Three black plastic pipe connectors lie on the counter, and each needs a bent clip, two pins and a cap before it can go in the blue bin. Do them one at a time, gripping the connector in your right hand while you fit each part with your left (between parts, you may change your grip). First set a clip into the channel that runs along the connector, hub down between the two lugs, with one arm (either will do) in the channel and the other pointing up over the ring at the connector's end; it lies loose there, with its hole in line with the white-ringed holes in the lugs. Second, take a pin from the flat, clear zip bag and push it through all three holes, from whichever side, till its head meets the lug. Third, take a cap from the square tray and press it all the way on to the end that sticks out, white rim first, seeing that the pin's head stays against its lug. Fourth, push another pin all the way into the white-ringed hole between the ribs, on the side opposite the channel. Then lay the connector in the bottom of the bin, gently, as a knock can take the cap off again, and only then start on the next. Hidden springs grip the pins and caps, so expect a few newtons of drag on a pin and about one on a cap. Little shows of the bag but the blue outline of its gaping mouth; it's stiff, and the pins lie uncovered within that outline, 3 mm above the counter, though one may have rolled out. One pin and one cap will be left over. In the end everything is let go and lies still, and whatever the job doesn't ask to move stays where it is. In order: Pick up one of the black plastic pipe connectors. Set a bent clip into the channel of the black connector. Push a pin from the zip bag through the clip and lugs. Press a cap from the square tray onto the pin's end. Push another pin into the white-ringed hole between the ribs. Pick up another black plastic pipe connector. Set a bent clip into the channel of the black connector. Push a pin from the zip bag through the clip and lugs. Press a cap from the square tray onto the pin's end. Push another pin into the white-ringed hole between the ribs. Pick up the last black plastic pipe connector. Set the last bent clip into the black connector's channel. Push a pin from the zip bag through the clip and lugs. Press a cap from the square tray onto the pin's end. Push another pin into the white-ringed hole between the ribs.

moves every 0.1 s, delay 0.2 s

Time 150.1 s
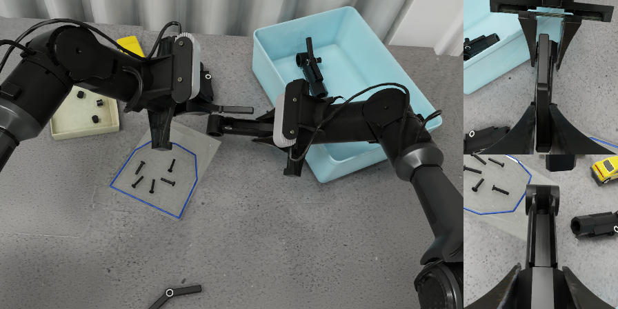C559 R530652354433568530509467594030 L505631349571567523501531405009

R488486485496497509490 L506510498496501499493
R488487485496497509490 L506510498496501499493
R488487485495497509490 L506510498496501499493
R488487485495497509490 L506510498496502499493
R488487485496497509490 L505509499496501499493
R488487485496497509490 L504507499
R488487485496497509490 L503505499
R488487485495497509490 L502504499
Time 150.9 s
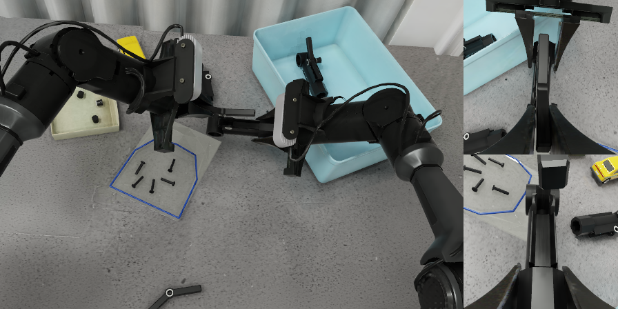C559 R530652354433568530509467594030 L505632349571567521501529404009

R488487485495497509490 L502504499
R488487485496497509490 L503504499
R488487485496497509490 L502504499
R488487485496497509490 L502504499
R488487485495497509490 L502504499
R488487485495497509490 L502504499
R488487485496497509490 L502504499
R488487485496497509490 L502504499
R488486485496497509490 L502504499
R488487485495497509490 L502504499
R488487485495497509490 L502504499
R488487485496497509490 L502504499
R488487485496497509490 L502503499
R488487485496497509490 L501502499
R488486485495497509490
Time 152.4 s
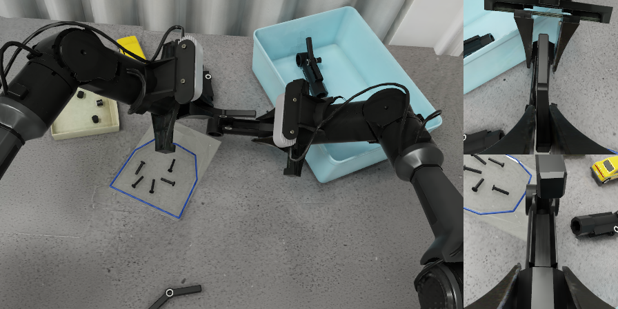C559 R530652354433568530509467594030 L506633349572567520501528404009

R488487486495497509490
R488487485496497509490
R488486485496497509490
R488487485496497509490
R488487485495497509490
R488487485495497509490
R488487485496497509490
R488487485496497509490
R488487485496497509490
R488487485495497509490
R488487485495497509490
R488487485496497509490
R488486485496497509490
R488487485496497509490
R488487485495497509490
R488487485495497509490
R488487485496497509490
R488486485496497509490
R488487486496497509490
R488487485495497509490
R488487485496497509490
R488487485496497509490
R488487485496497509490
R488487485495497509490
R488487485495497509490
R488487485496497509490
R488487485496497509490
R488487485496497509490
R488487485495497509490
R488487485495497509490
R488487485495497509490
R488487485496497509490
R488487485496497509490
R490488487496497508490
R490488487496497507490
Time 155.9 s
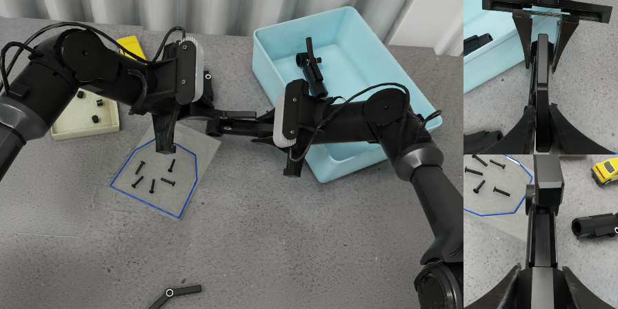C559 R529652354433568530509468594030 L506633349572567519500527404008

R491488487496497507490
R491488488497497507490
R491488489497498507490
R491489489497498507490
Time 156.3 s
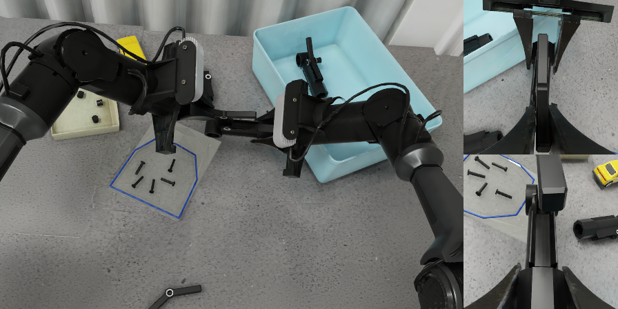C559 R529652353432568529508468594030 L506633349572567519500527404008

R491488489497498507490
R491488489497498507490
R491488489497498507490
R491489489497498507490
R491488489497498507490
R493490490497498506490
R494491491498498505490
R494491491498499505490
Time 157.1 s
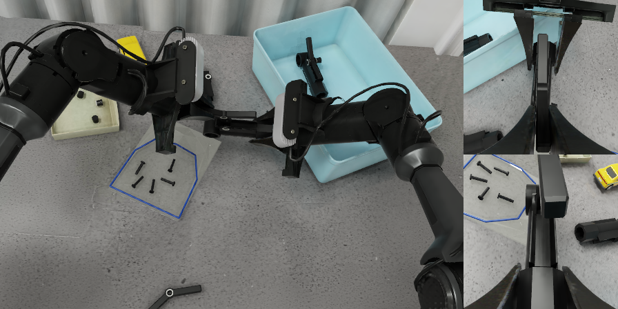C559 R528652353431567528508469595030 L506633349572567519500527404008

R494491492498499505490
R494491492498499505490
R494491492498499505490
R494491492498499505490
R495491492498499505490
R496493492498499504490
R497496494499499502490
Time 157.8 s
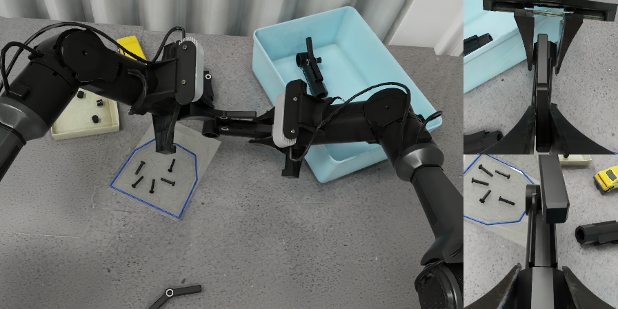C559 R528651352430566527508470595030 L506633349572567519500527404008

R498498496
R498499497
R498499497
R498499497
R498499497
R498499497
R498499497
R499499497
R499499498
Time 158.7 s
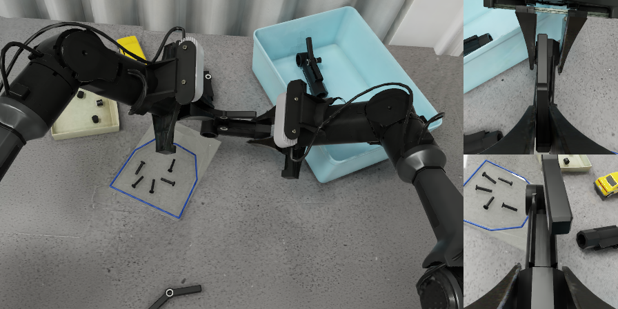C559 R527649351429565527509470595030 L506633349572567519500527404008

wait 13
L500502500501500502493
L500504500501500503493
L500507501501500504493
L499509503501500506493
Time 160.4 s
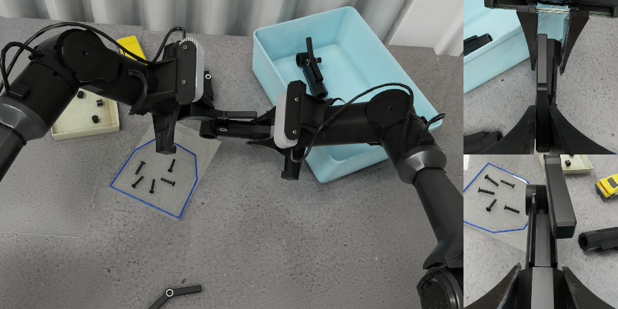C559 R527649351428564526508471595030 L506633349571567519500527404008

L498508503502500505493
L498506503502500505493
L498502502502500503493
L498500502
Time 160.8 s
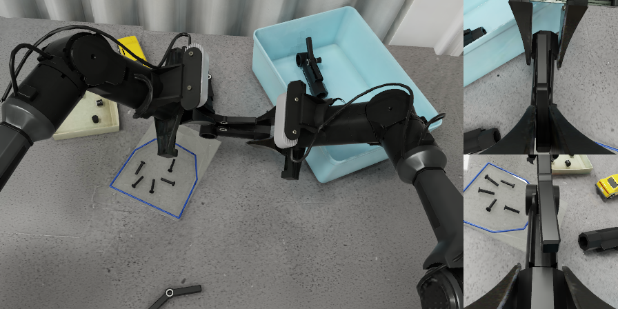C559 R527649351428564526508471595030 L507636349569570519498527404008

L498499502
L498498502
L498498502
L498499502
L498499502
L498498502
L498498503
L498498502
L498498502
L498499502
L498498502
L498498502
L498499502
L498498502
L498498502
L498499502
L498498502
L498498502
L498499502
L498499502
L498498502
L498499502
L498498502
L498498503
L497499503
L497499503
L497499503
L497499503
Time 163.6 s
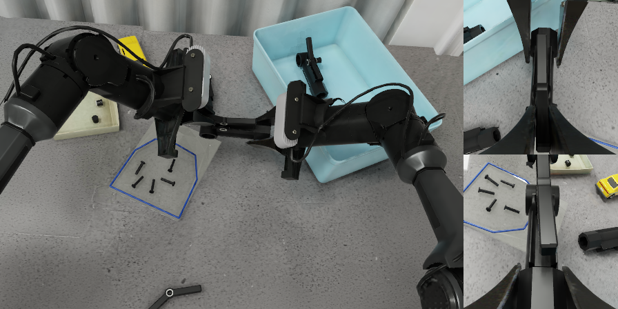C559 R527649351428564526508471595030 L507637349568571519498528404008

L497499503
L497499503
L497498503
L498498502
L498499502
L498499501
L498499501
L498499501
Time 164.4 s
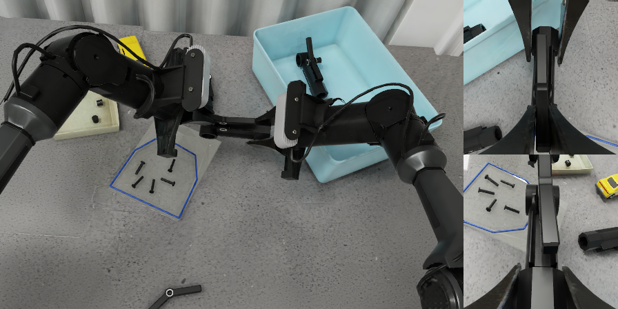C559 R527649351428564526508471595030 L506637349567571519497528404008

L498499501
L498499501
L498499501
L498499501
L499499501
L499499501
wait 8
L500500501
L500502501
L500503501
L501505501
L501506502
L501507502
L501508502
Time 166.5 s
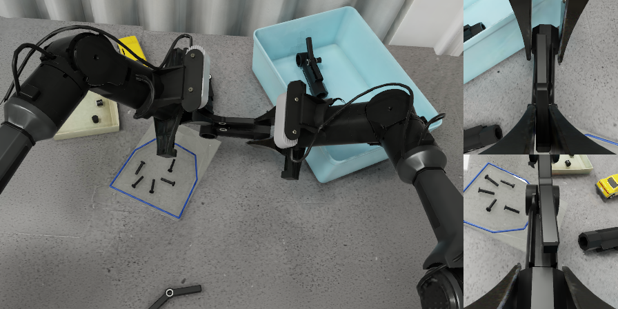C559 R527649351428564526508471595030 L506637349567572519497528404008

L502508502
L502508502
L502508502
L503507502
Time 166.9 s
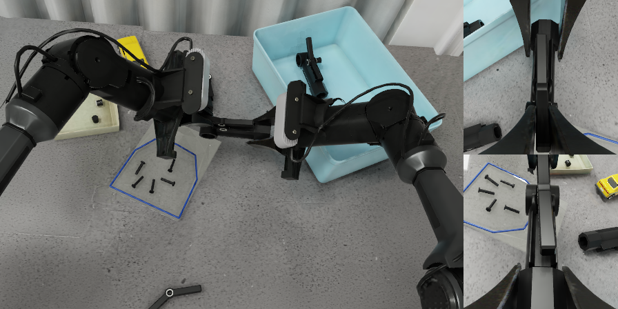C559 R527649351428564526508471595030 L506638349567572520497529404008

L503506502
L503505502
L503505502
L503505502
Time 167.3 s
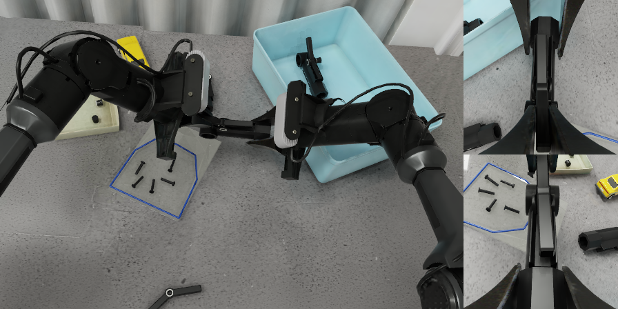C559 R527649351428564526508471595030 L506639350566572520497529404008

L503505502
L503505501
L502504501
L502504501
L501504501
L501504501
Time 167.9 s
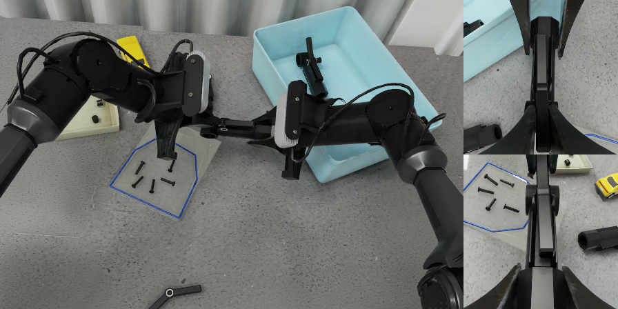C559 R527649351428564526509471595030 L506640350567572520497530405008

L501504501
L501504501
L501504501
L501503501
L501503501
L501503500
L501503500
L501503500
L501502500
L501502500
L500502500
L500502500
L501502500
L500502501
L500502500
hold
L500502500499500500514
L500502500499500500514
L498493498500499500511
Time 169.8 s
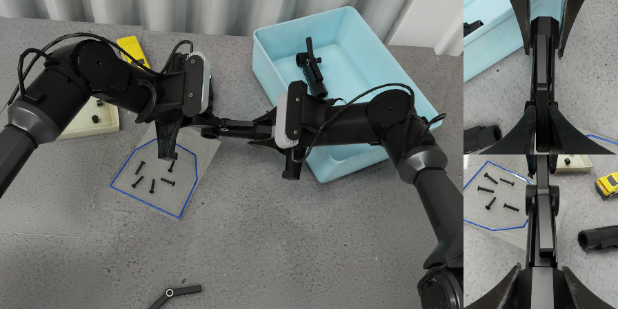C559 R527649351428565526509471595030 L506640350567571520497530404009

L494481495
R503501501 L488465491503497498500
R503501501 L482451488505496497500
R502501501 L472460495499486500500
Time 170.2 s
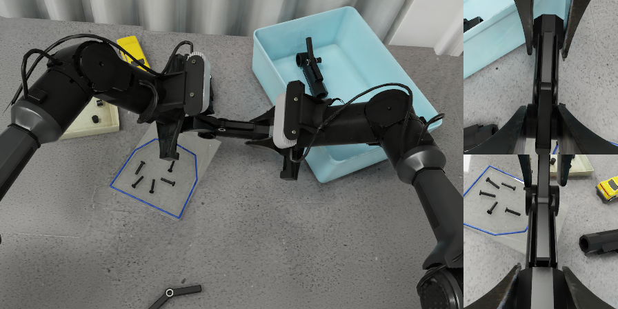C559 R526649350427564526508471595030 L507640350567571520499528404021

R502501501 L464476505492476503500
R505498490497502502490 L460494514486468505500
R508496478494505504490 L458502519484464505500
R506496457488507507490 L462507517485463504500
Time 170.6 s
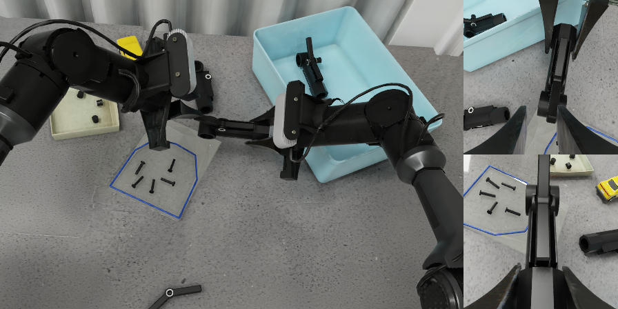C559 R526649350427564526509471595030 L499632351563572529516524404021

R500496442484509511490 L465510515486462504500
R490503433480509513490 L473516510487462504500
R483509430478508515490 L479521506488462504500
R478515435477505514490 L490526499490464503500
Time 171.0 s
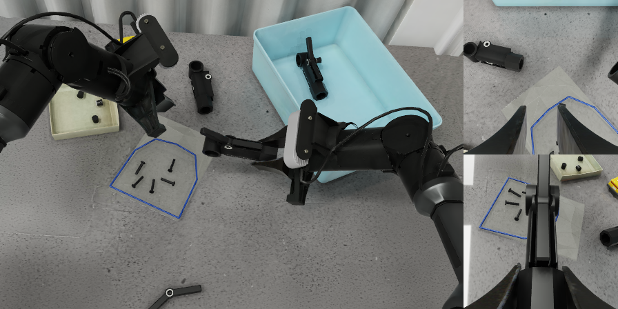C559 R528646336425561525518483597030 L488636356546581536553507416021

R476518441478504513490 L497528494493466503500
R478519451480502510490 L504531489496469503500
R481519459482502508490 L507530485498472503500
R486517471485501506490 L508526485502476502500
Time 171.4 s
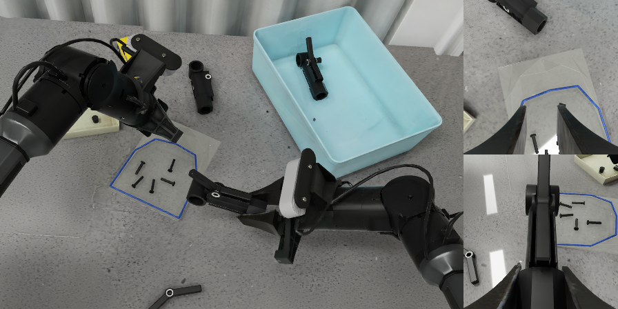C559 R522648314418555518525506597030 L487648354529588537582497443021

R489516478487501505490 L507523486504480502500
R493512488491500503490 L504520491506485502500
R496510494493500501490 L502519494507488502500
R498508497495500500490 L499514499507493503500
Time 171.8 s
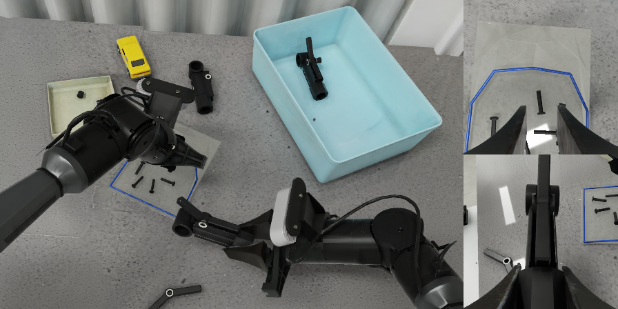C559 R518651304415552513526519595030 L492662346518591538594495468021

R498508498495499500490 L498510503507497503500
R498509498495499500490 L496502506507500504500
R498509498495499500490 L495497507507502505500
R498509498495499500490 L494495507506503506500
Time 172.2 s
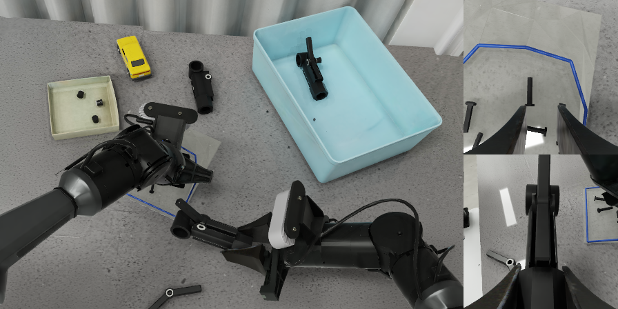C559 R517651304415551513527520594030 L494669343515590540597493478021

R498509498495499500490 L494494507506503506500
R498509498495499500490 L494494506506503506500
R499509498495499500490 L494494506506503506500
R499508498496499500490 L494494506506503506500
R499506499496499500490 L494494507506503506500
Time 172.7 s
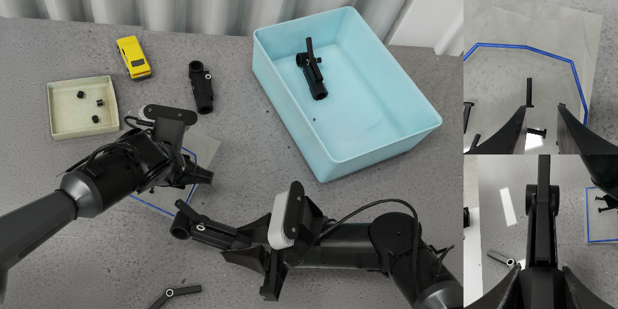C559 R517652303415551513527520594030 L494669343515590541597493479021

R499505499497499501490 L494493507506503506500
R499505499497499501490 L494494507505503506500
R499505499497499500490 L494494507505503506500
R499505499497499500490 L494493507506503506500
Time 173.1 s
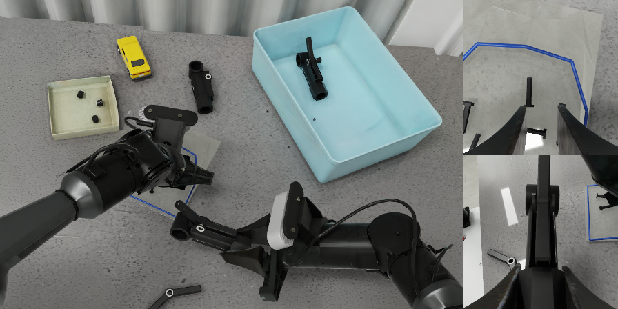C559 R517652303415551513527521594030 L494669343515590541597493479021

R499505499497499500490 L494493507506503506500
R500505499497499500490 L494493507505503505500
R500505499497499500490 L494494507505503505500
R499505499497499500490 L494494507506503506500
R499505499497499500490 L493493507506503506500
R500505499497499500490 L494493507505503505500
R500505499497499500490 L494494507505503506500
R499505499497499500490 L493494507505503506500
R499505499497499500490 L494494507505503506500
R500505499497499500490 L494493507506503506500
R500505499497499500490 L494493507505503506500
R499505499497499500490 L494493507505503505500
R499505499497499500490 L494494507505503506500
R499505499497499500490 L492496510507504507500
R500505499 L490499513508504508500
R500505499497499500490 L488502516509504510500
R499504499 L485505518510504511500
R499503499 L487507517508504510500
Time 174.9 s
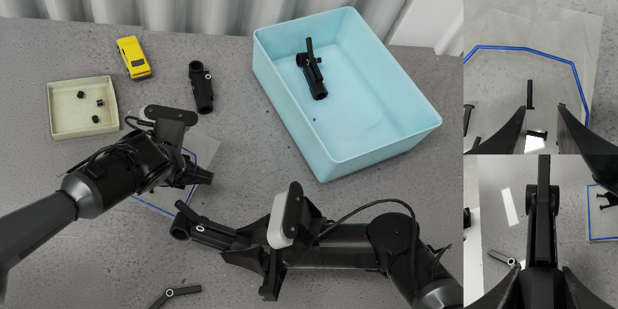C559 R517652303415551512527522594030 L494670344515589543597495478021

R500503498 L489507515507503508500
R500503498 L491504513506503507500
R499503499 L491502512506503506500
R499503499 L491498511506503506500
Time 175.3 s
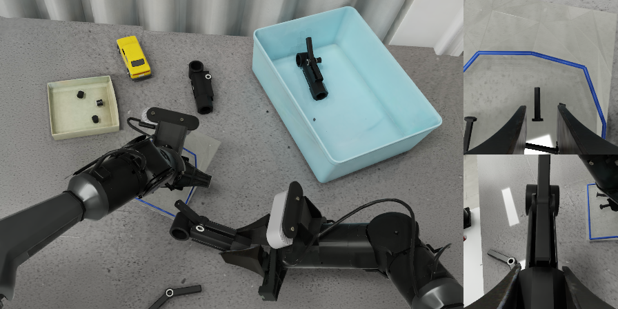C559 R517653303415552512527522594030 L493674346512589545597499476021

R500503499 L491496510505502506500
R500503498 L491495509505502506500
R500502498 L491494509505502506500
R500502498 L491494509505502506500
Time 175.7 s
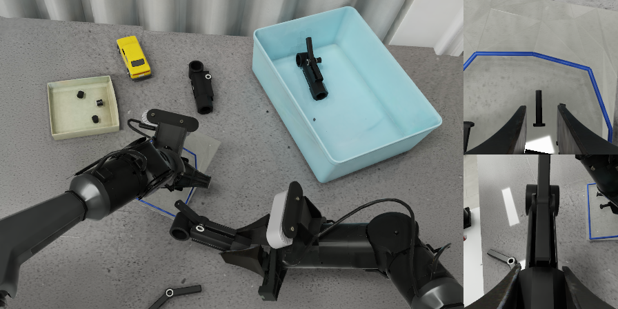C559 R517653303415552512527522594030 L493675346512588545597499476021

R499502499 L491494509505503506500
R500503499 L491494509505503506500
R500503498 L491494509505503506500
R499502498 L492494508505503506500
R500502499 L492494508505503506500
R500502499 L493494507505502506500
R500502499 L493494507505502506500
R500502499 L493494507504502505500
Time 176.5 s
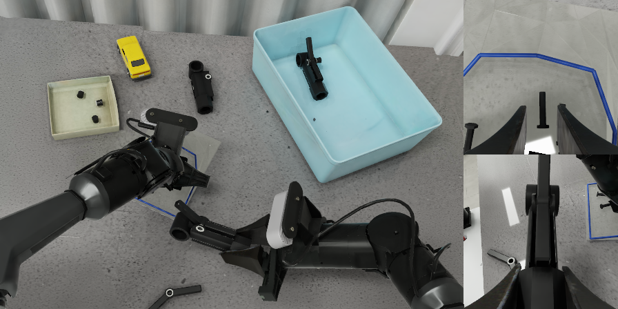C559 R517653303415552512527522594030 L492675347512588546597500476021

R500502499 L493495506504502505500
R499502498 L494495506504502505500
L494495506504502505500
L493495506504502505500
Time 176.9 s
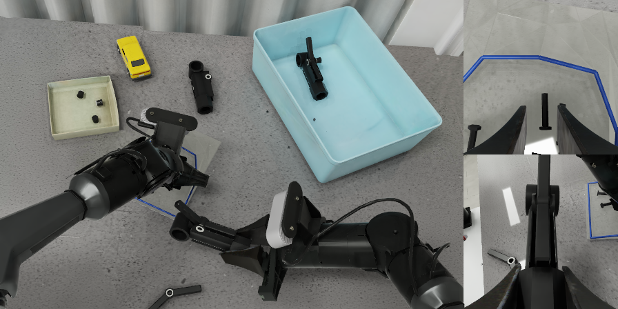C559 R517653303415552512527523593030 L492675347511588546597501475021

L493495506504502505500
L494495506504502505500
L494495506504502505500
L493495506504502504500
L494495506504502504500
L494495506504502505500
L494495506504502505500
L494495506504502504500
L494495505503501504500
L494496505502501504500
L494496505502501504500
L494496505503501504500
L494496505503501504500
L494495505503501504500
L494495505503501504500
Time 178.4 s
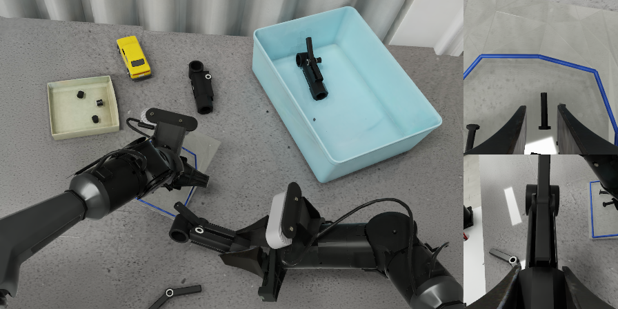C559 R517653303415552511526524593030 L492675347511588546597500476021

L494495505503501504500
L494495505503501504500
L494495505503501504500
L494496505503501504500
L496496504502501503500
L498497502
L498497501
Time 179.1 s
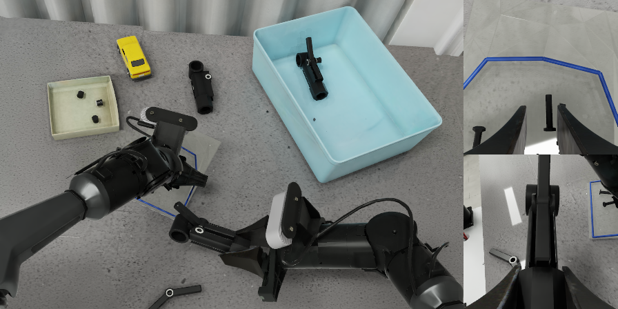C559 R517653303415552511526524593030 L491675348510588547597503475021

L498498501
L498498501
L499498501
L499498501
L498498501
L498498501
L499498501
L499498501
L499498501
L499498501
L498498501
L499498501
L499498501
L499498501
L501500499500500500500
L502501498499500499500
L504502497498499498500
L505503496498499497500
L505503495497499496500
L505504496497499497500
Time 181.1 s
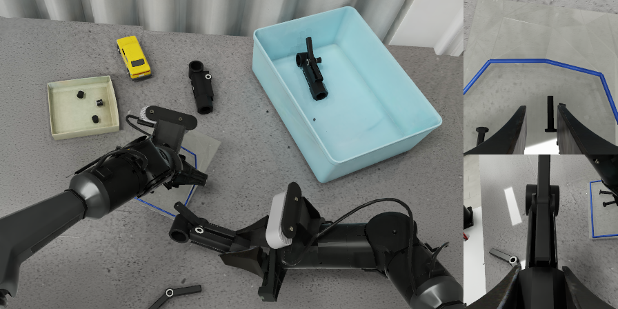C559 R517653303415552511526524593030 L491675348509588547597503475021

L504503497498499498500
L503502498
L502502498
L502502498
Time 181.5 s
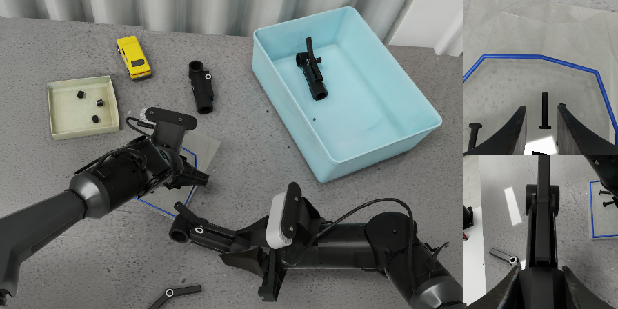C559 R517653303415552511526524593030 L492675347511588546597500476021

L502503498
L502503498
L502502498
L502502498
L502502498
L502502498
L502502498
L502502498
L502502499
L502502499
L502502499
L501501499
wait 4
L501501499500500499479
L501501499500501499479
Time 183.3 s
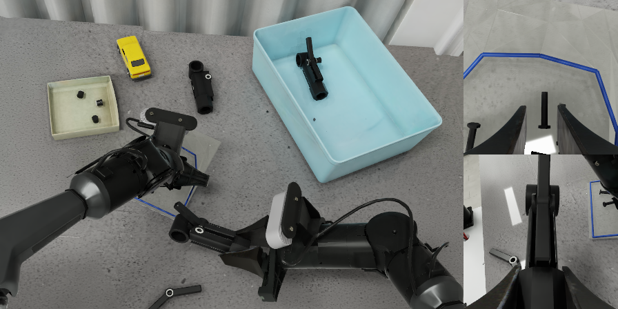C559 R517653303415552511526524593030 L492675347511589545597500477021

L501501500500501499492
L501500500500501500495
L500500500500501500495
L500500500500501500495
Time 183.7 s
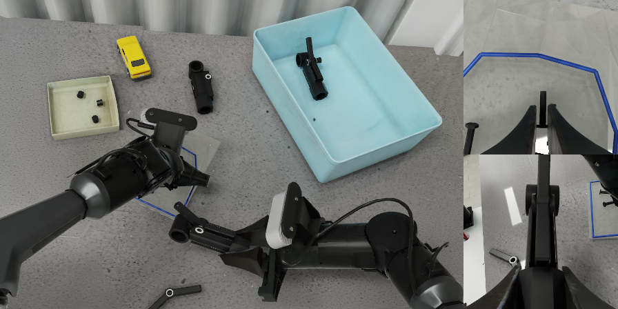C559 R517653303415552511526524593030 L492675347511589545597499477007

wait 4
L500487500
L501474500501500500495
L504451496502499497495
L507432492503499495495
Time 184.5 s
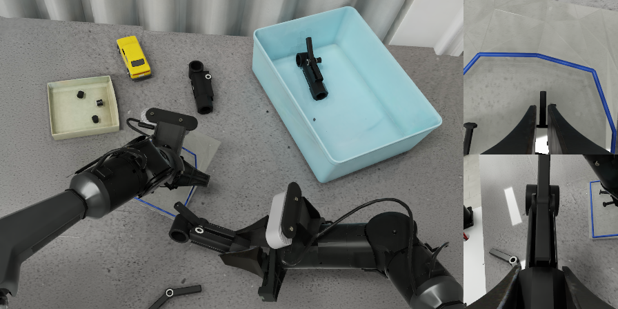C559 R517653303415552511526524593030 L492675347512589544597499476007

L511420482504500491495
L514418475504500489495
L514421467504500487495
L513424463504500485495
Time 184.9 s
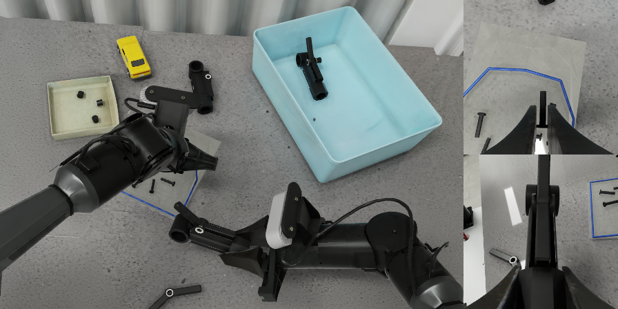C559 R517653303415552511526524593030 L496656344517587547597493478007

L511428458503500483495
L510431454502500482495
L508441445498501481495
L507451437495501481495
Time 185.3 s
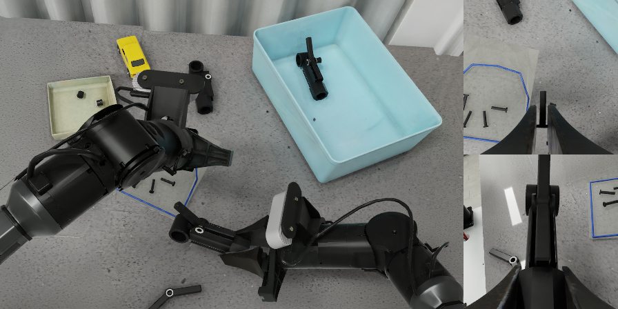C559 R517653303415552511526524593030 L500632333530581550595479476007

L505479432489501484495
L503505429484501488495
L501534435480500495495
L499550441479499499495
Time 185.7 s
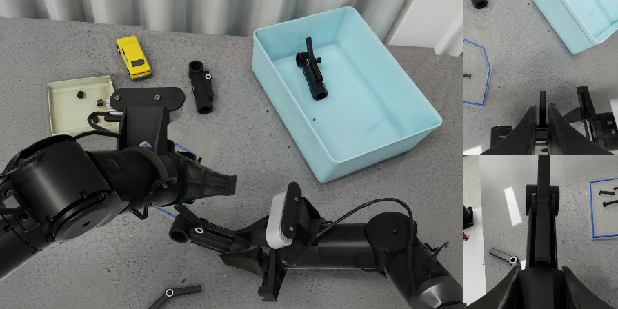C559 R517653303415552511526524593030 L502618312546577545589460476007

L499555455480498502495
L499554466482498502495
L506538495489498500495
L512524518495499499495
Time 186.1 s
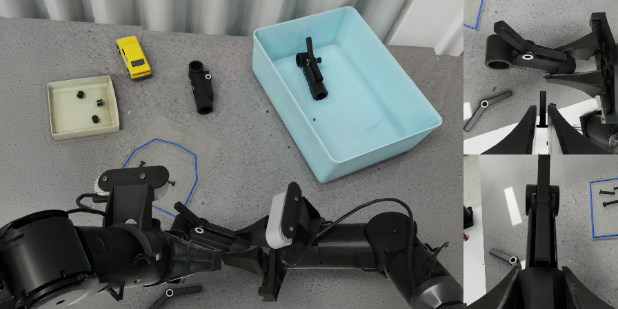C559 R517653303415552511526524593030 L500633292546585527589456487007

L514513528
L514512528
L511509518
L509506510
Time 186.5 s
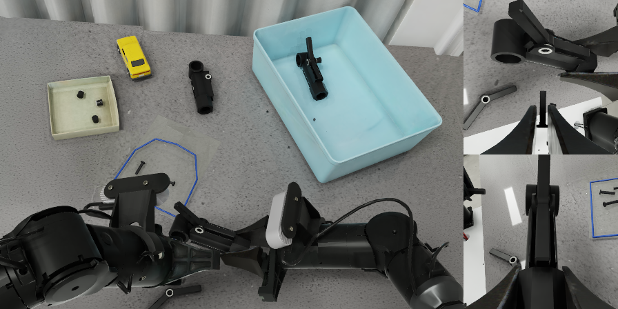C559 R517653303415552511526524593030 L501640295546586523589455491007

L507504506
L507504505
L507504505
L507504504
